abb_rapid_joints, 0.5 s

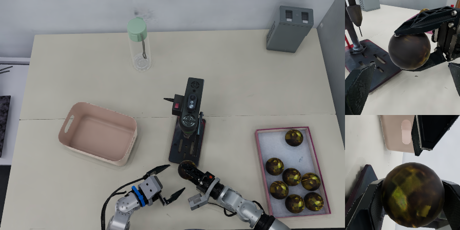R joints -25 -43 50 -14 -49 -3 -4, 284 17 93, 57 82 -12, 7 9 99, 57. L joints 3 30 -1 -33 -22 27 -39, 255 50 101, 54 -82 -18, -83 -55 2, 81. Camera 55 58 1079, 39 0 -92, 3 -100 1
T_ROB_R: MoveAbsJ [-25.3,-42.7,49.7,-14.0,-49.3,-2.7,-3.8], vmax, fine, tool0;
T_ROB_R: g_MoveTo 56.6;
T_ROB_L: MoveAbsJ [3.0,30.4,-1.2,-33.0,-22.3,27.1,-39.1], vmax, fine, tool0;
T_ROB_L: g_MoveTo 81.2;

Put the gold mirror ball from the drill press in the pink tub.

T_ROB_R: MoveAbsJ [-25.2,-42.6,49.7,-14.0,-49.3,-2.7,-3.8], vmax, fine, tool0;
T_ROB_R: g_MoveTo 49.9;
T_ROB_L: MoveAbsJ [-8.2,23.9,-12.0,-26.3,-16.8,30.3,-31.9], vmax, fine, tool0;
